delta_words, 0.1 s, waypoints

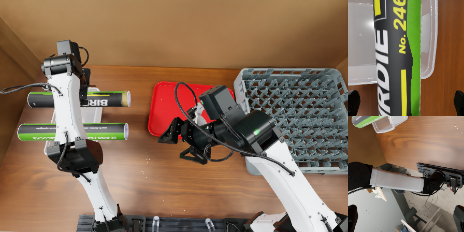R 4 534 144, -74 66 -8, 65 70 -29, 90. L -351 669 404, -29 93 23, -1 -25 97, 90. Camera 891, 1 91 41, 100 -1 0

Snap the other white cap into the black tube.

R right 0 tipaway 1 open 1 L right 3 up 2 near 2 tipaway 0 close 1
